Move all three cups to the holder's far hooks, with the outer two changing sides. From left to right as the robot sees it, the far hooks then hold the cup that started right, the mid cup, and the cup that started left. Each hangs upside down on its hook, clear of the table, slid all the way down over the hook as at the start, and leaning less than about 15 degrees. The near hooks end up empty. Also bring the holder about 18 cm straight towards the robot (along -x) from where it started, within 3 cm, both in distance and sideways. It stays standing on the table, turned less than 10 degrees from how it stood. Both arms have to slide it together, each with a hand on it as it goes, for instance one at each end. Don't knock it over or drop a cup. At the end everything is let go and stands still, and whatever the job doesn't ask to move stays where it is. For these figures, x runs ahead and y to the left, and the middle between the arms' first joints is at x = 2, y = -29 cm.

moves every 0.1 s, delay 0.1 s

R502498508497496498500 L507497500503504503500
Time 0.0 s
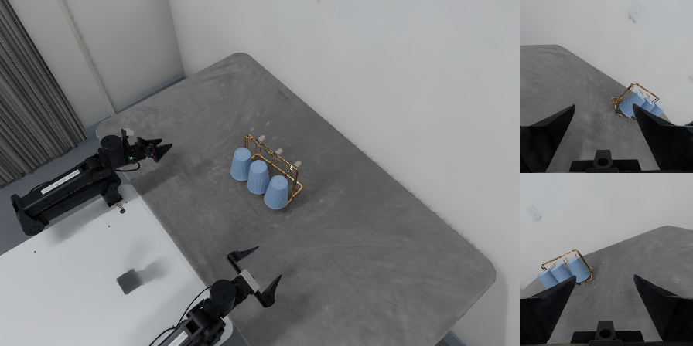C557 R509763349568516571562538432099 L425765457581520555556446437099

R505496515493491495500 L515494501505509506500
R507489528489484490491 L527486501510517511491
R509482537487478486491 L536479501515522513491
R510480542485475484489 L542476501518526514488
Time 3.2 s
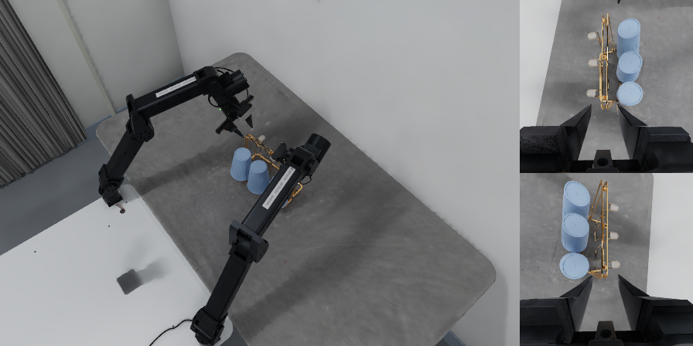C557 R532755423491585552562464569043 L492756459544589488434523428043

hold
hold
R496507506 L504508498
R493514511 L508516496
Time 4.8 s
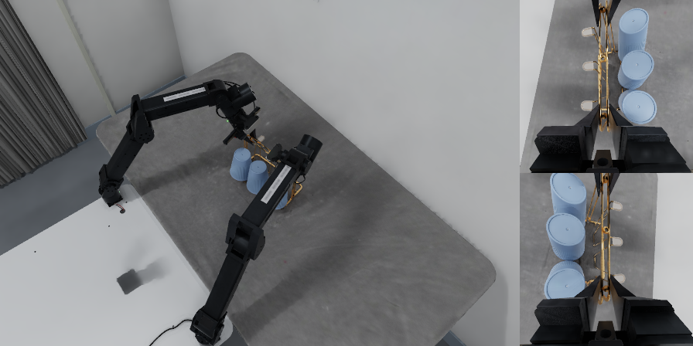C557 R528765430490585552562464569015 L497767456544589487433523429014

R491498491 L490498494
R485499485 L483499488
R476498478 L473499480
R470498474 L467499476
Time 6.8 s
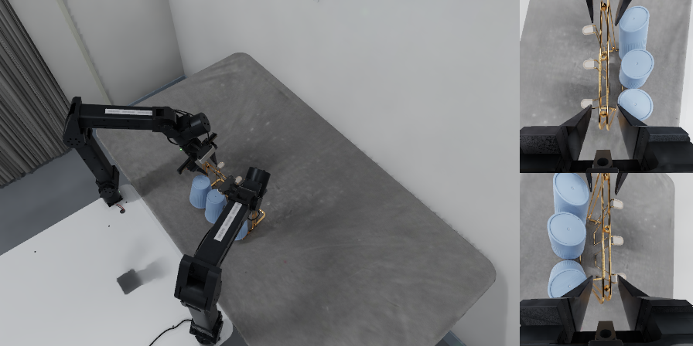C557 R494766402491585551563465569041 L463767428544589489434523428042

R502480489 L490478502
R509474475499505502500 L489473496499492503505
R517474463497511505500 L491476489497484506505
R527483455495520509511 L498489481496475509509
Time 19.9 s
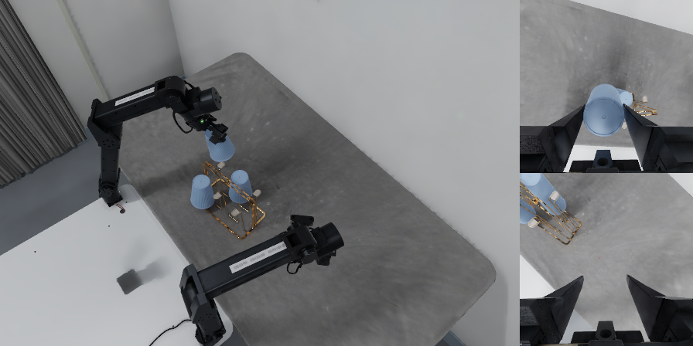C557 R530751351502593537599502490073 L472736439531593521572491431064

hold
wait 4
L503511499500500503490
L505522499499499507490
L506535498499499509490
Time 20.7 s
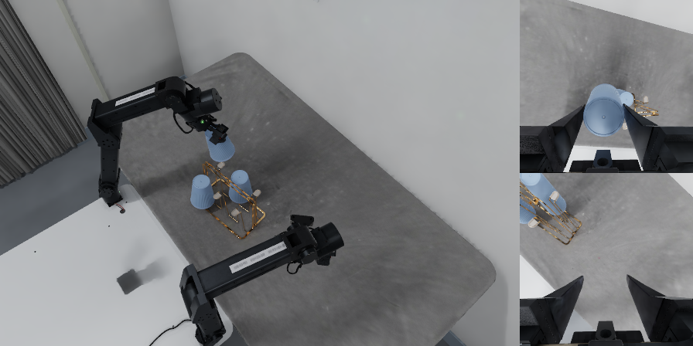C557 R530751351502593537599502490073 L473737439530593522572493431064

L505542498499499510490
L505544497499499508490
L505546497499499507490
L504546497499499506490
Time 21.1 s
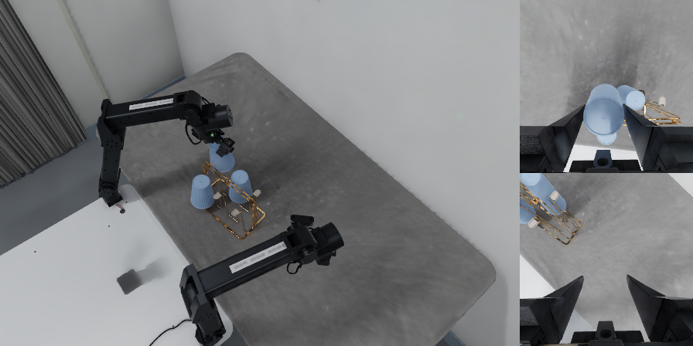C557 R530751351502593537599502490073 L474753438518596521573501431064

L503545497499499505490
L502541497
L501538497
L501527498
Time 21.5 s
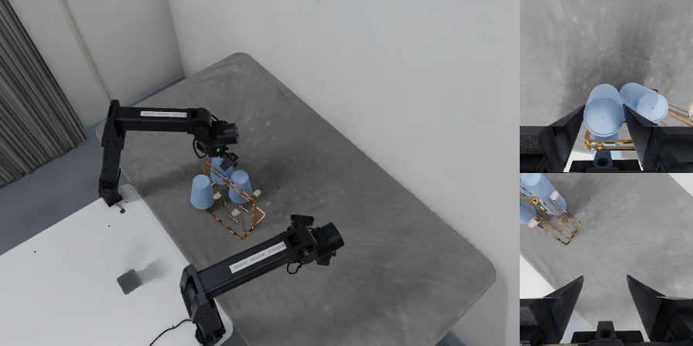C557 R530751351502593537599502490073 L473770437511597521572506431064

L502516499
R491501509499501500500 L502506499499499498514
R482501517 L501502499499499499512
R467502529498503500500 L499488499499499500508
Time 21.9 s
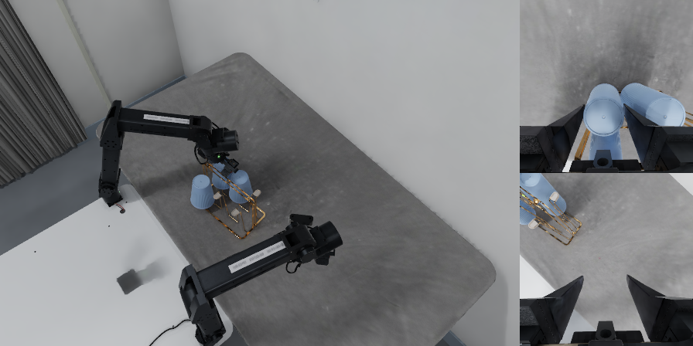C557 R530751352502593537599502489073 L474776437513597521573505431066

R459504536497506500500 L499476499
R453504542496507501500 L496459500499500501500
R454504543496509501500 L492450502499501502500
R454505543497510500500 L472463515500511502500
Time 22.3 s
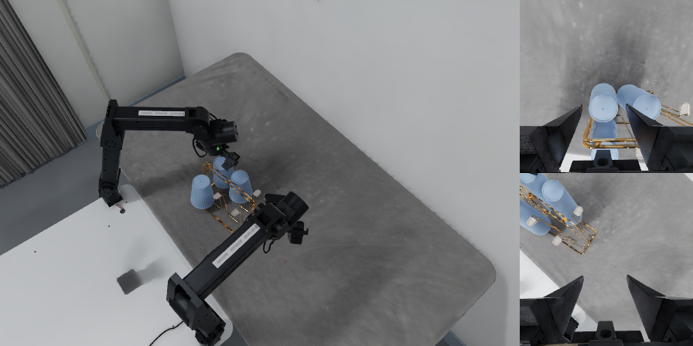C557 R514752366502594534599503488073 L475766437516597521573503432074

R455505543497510500500 L453481527500519501500
R455505543497510500500 L444491535500525499500
R455504544497509500500 L448493537501528496500
R455503544497509500500 L449496535501530496500
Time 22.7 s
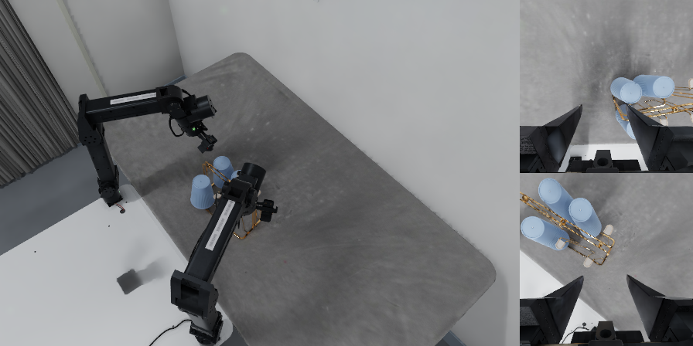C557 R492754385502596529598504481073 L457755448521596518557503418074

R455504544497509499500 L449496534501531496500
R455505543496509499500 L450496532500531496500
R454505543496509499500 L452496530500531495500
R456505541496508499500 L463498521500526496500
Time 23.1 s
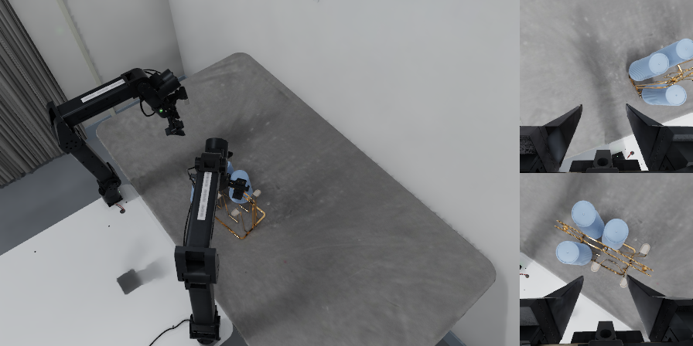C557 R472755404502597525596505474073 L436753464530595511528502404074

R457505539496508499500 L473498513499521497500
R468505529497507499500 L488499503498513497500
R478505520497505498500 L498499497498507498500
R493502509498504497500 L503499494497503498500
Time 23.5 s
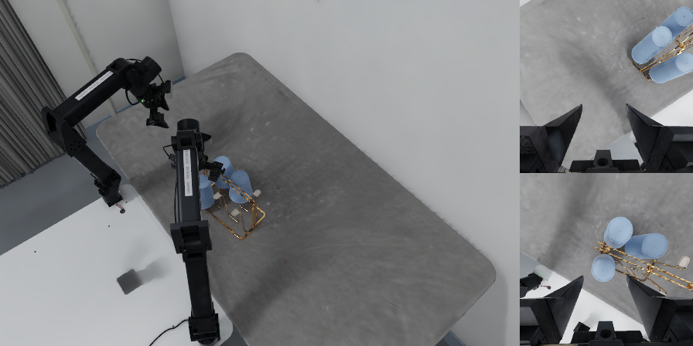C557 R457756417502597523595506468073 L425753470534594506509503400074

R501503502498502497500 L503499495497501498500
R505502499499502497500 L503499495497501498500
R505502500500501497500 L503499496497501498500
R504502500500501497500 L502499497
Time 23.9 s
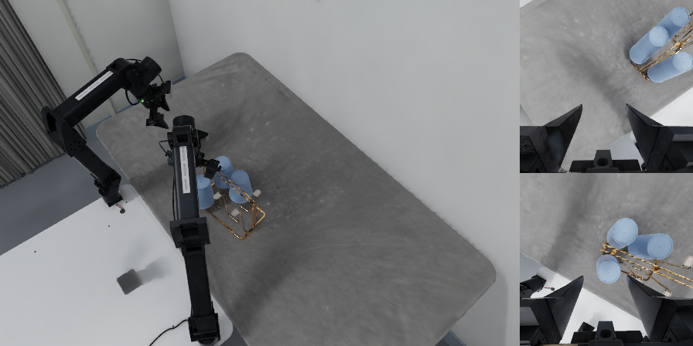C557 R454757420502598521594505466073 L426752469535594505506502400074

R504500501
R503500501
hold
hold
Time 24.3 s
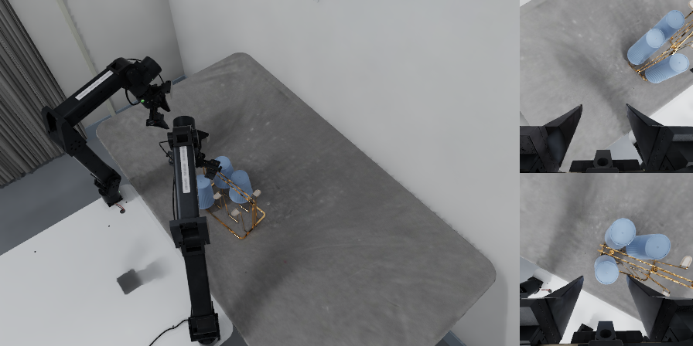C557 R455757420504598521594503465073 L426752469535593503506501400074

hold
hold
R500512498498500500500
R500523496496500500500
R500533497496500500500
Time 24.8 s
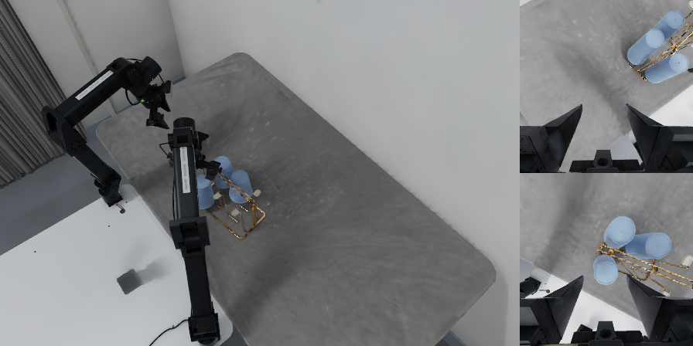C557 R455760419505598519594502465073 L426752468536593503506501400074

R499537499497500500500
R499530502
R500521503
R500509503502500501473
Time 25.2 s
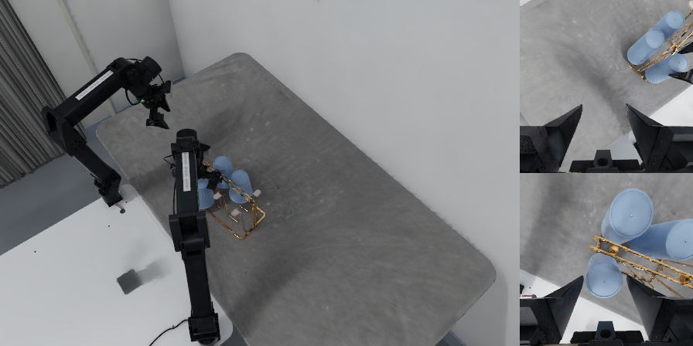C557 R455773417506599514594499465073 L426752468536593503506501400074

R500502502502500501473
R500500501501500501484
R500500500500500500485
R500500500500500500485
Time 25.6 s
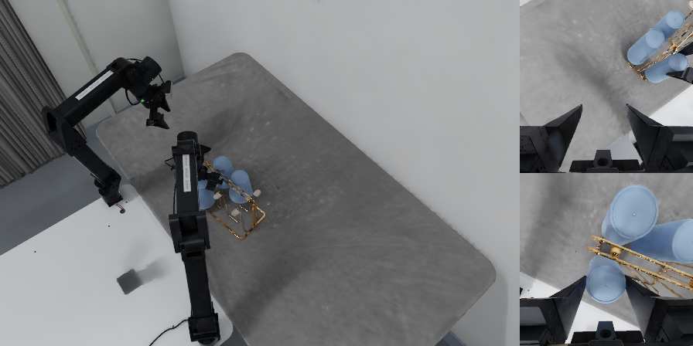C557 R455774418506599516594500465063 L426752469536593503506501400074

R500487500
R500474499501500501490
R500457496504500501490
R500448491505500501490
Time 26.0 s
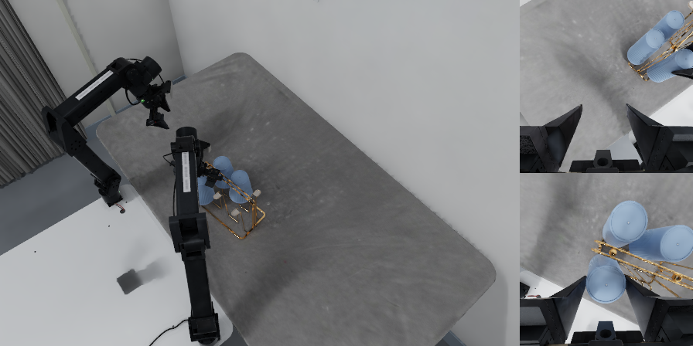C557 R455769419505598518594501465063 L426752469536593503506501400074

R499441487509500501490
R498440484511499502490
R505444483513501501490
R512447483513503501490
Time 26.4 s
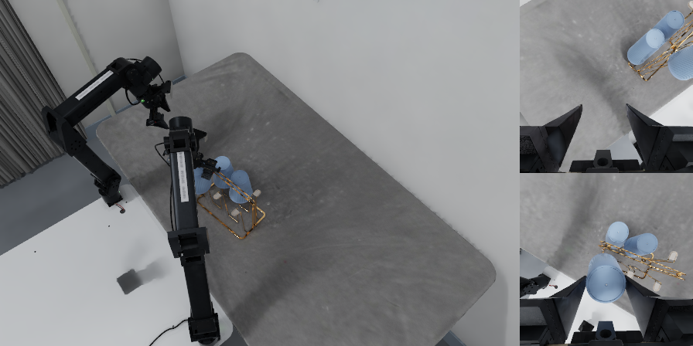C557 R455745415503595531594508466063 L426752469536593503506501400074

R536467487508509498490
R558488490503514496490
R572502491499518495490
R571502492500517495490
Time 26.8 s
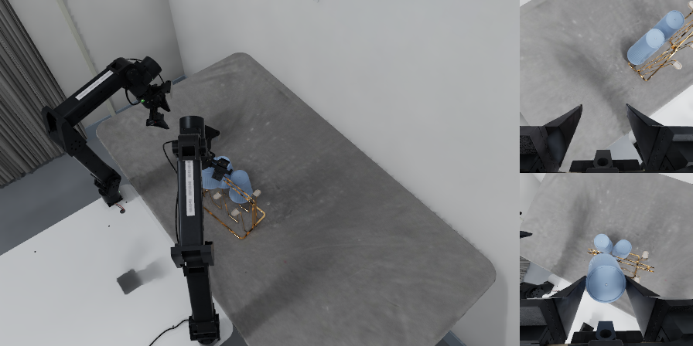C557 R469734409510592539589510455063 L426752469536593503506501400074

R567499493501515495490
R565498494500514495490
R551499495500511496490
R538501496499508497490
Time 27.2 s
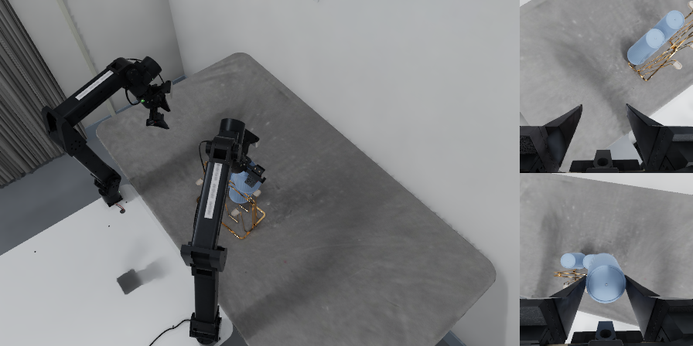C557 R495734406523591535577505436063 L426752469536593503506501400074

R518501499500504498490
R507501500
hold
R500498501
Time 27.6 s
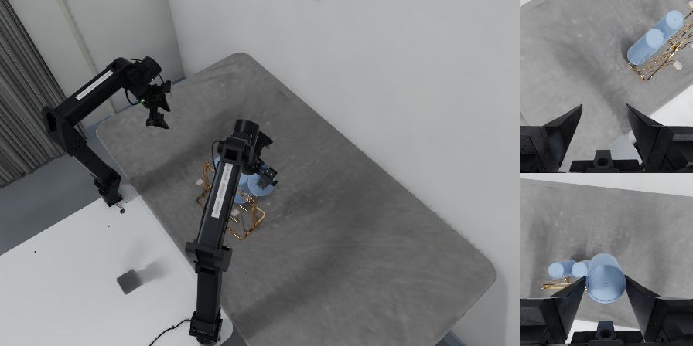C557 R502735405526591533573503432063 L426752469536593503506501400074

R500498501
hold
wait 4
R500511503496500502490
R500522505493500503490
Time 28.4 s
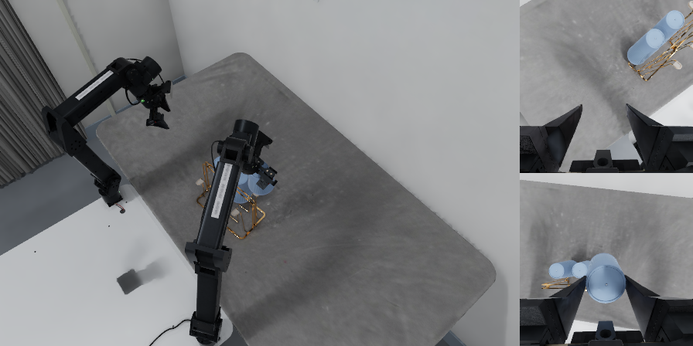C557 R502735405527590533573503432063 L426752469536593503506501400074

R499537506490500504490
R498543505489500505490
R499545506491500505490
R499546505491500505490
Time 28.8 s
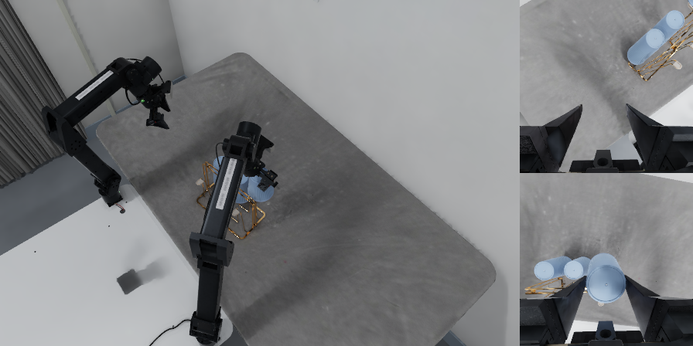C557 R502747407523595522573498432063 L426752469536593503506501400074

R499545504493500504490
R498545503494500503490
R498542501497501502490
R498539500
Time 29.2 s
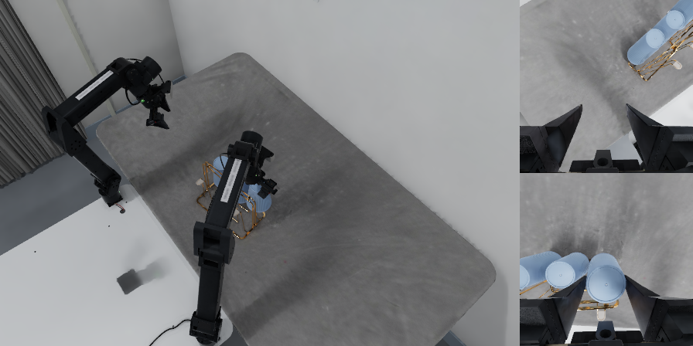C557 R502764408520597513574494433063 L426752469536593503506501400074

R499526500
R500515502
R500507502501500501514
R499504500500500501512
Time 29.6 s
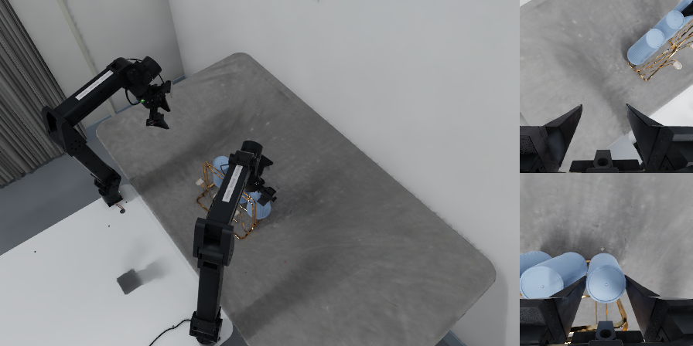C557 R501773408520597513574494433064 L426752469536593503506501400074

R499502499500500502509
R499502498
R499501498
R499502498
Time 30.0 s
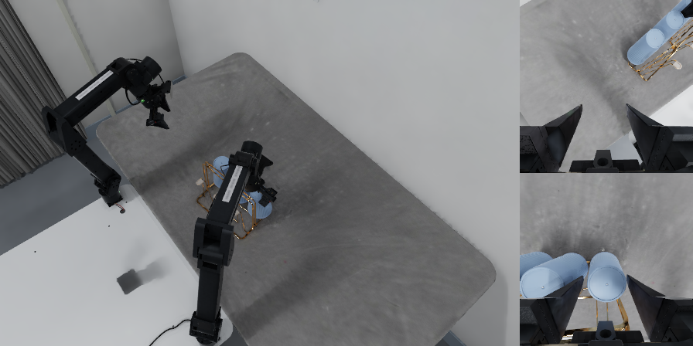C557 R501774408520597514574495433073 L426752469536593503506501400074

R499490498
R499478498
R498461498
R496453496
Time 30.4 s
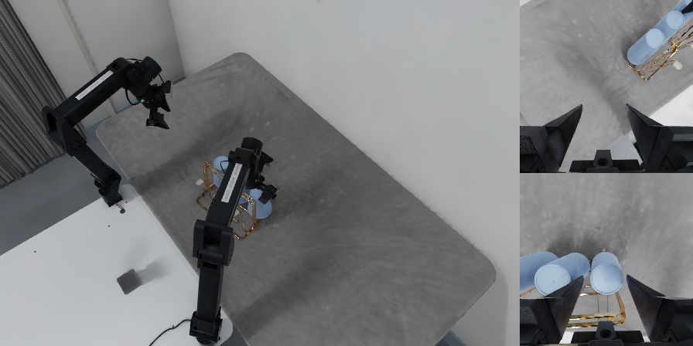C557 R501769408519597515574496433073 L426752469536593503506501400074

R478460486499497501500
R459472476499494502500
R447482474501492502500
R447485475503492502500
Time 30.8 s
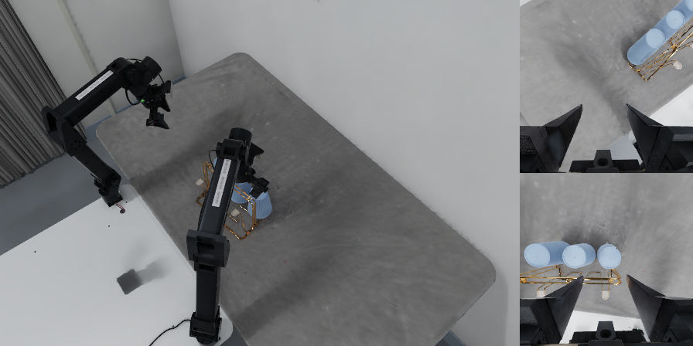C557 R492753403517597517578497437073 L426752469536593503506501400074

R459491482503494502500
R470493488502496501500
R485498494
R496500497
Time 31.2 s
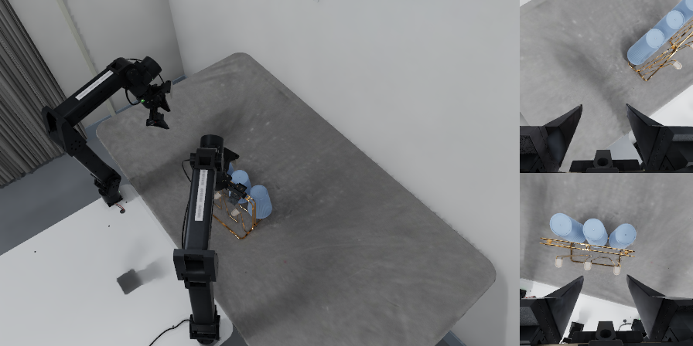C557 R477749397514597521583500444073 L426752469536593503506501400074

R501500499
hold
hold
hold
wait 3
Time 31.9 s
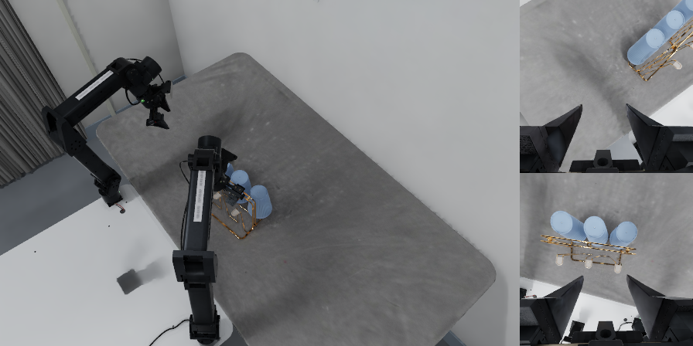C557 R476749396514597521583500444073 L426752469536593503506501400074

hold
hold
hold
hold
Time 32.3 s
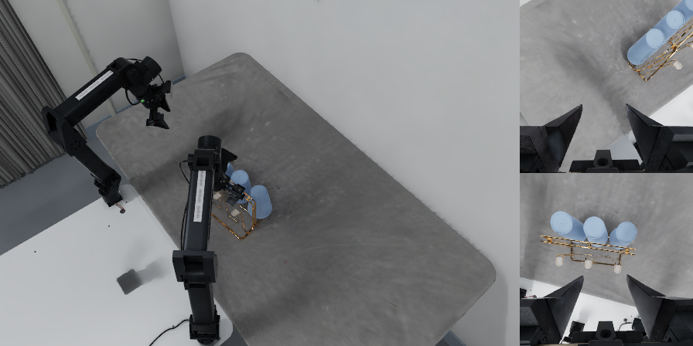C557 R476749396514597521583500444073 L426752469536593503506501400074

hold
hold
hold
hold
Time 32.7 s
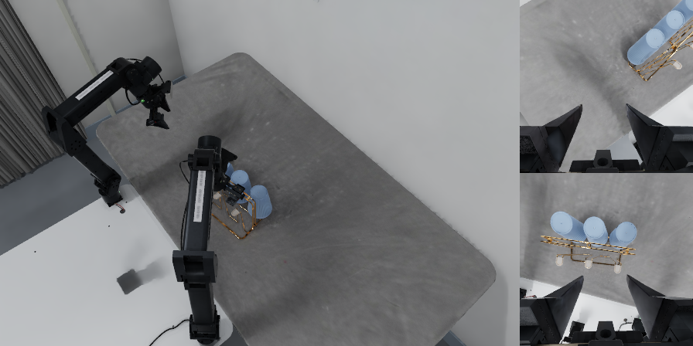C557 R476749396514597521583500444073 L426752469536593503506501400074

done
